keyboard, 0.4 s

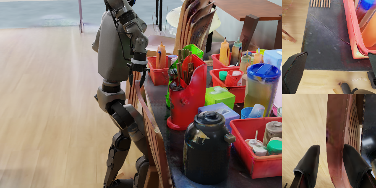R -20 557 1247, -14 98 -16, 99 12 -12, 29. L -6 612 1918, 79 61 7, 12 -5 -99, 82. Camera 756, 0 43 90, 100 0 0

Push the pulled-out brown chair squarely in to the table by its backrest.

R> a1 x29
